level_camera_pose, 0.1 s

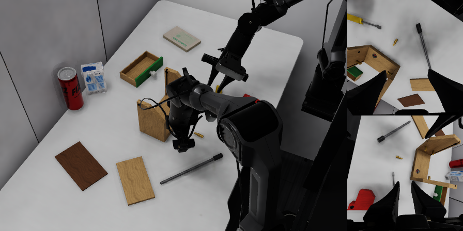R 117 909 867, -42 85 -32, -90 -35 26, 23. L 14 913 702, -3 98 19, 13 19 -97, 99. Camera 1023, 0 77 64, 100 0 0
R529727467458585468410465526023 L503728425497598519513519403099

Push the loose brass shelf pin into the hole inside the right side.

R528729463464589473407464505023 L501726422504597523533520408100
